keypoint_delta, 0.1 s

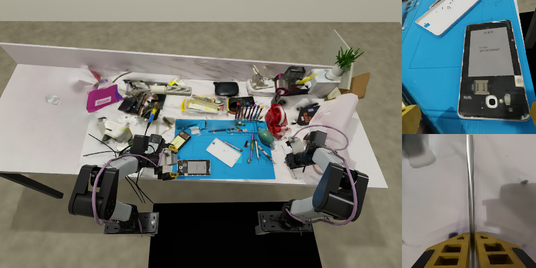R 419 953 372, -12 95 28, 97 6 22, 4. L -98 916 350, 82 55 16, 8 16 -98, 94. Camera 962, 1 88 47, 100 -1 0

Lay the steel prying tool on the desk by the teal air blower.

R505497498516501505507498503 L502499499502494494506496494
